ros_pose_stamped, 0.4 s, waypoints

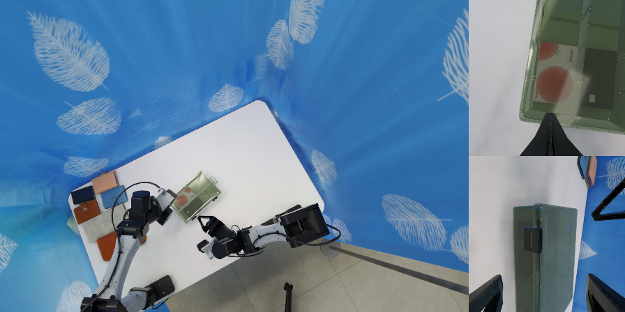R 151 -20 81, 72 47 -51, 49 16 85, 69. L 281 74 97, 17 -48 -86, -91 -41 5, 0. Camera 106 -144 1192, 20 -9 -97, -46 -89 -1
right_pose: {position: {x: 0.1507, y: -0.0200, z: 0.0813}, orientation: {x: 0.463, y: 0.734, z: 0.453, w: 0.205}}
right_gripper: {position: 0.0689}
left_pose: {position: {x: 0.2808, y: 0.0743, z: 0.0966}, orientation: {x: 0.815, y: -0.517, z: 0.206, w: 0.161}}
left_gripper: {position: 0.0000}

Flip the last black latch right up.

right_pose: {position: {x: 0.1447, y: -0.0316, z: 0.0765}, orientation: {x: 0.469, y: 0.729, z: 0.452, w: 0.210}}
right_gripper: {position: 0.0697}
left_pose: {position: {x: 0.2888, y: 0.0704, z: 0.1204}, orientation: {x: 0.805, y: -0.517, z: 0.241, w: 0.160}}
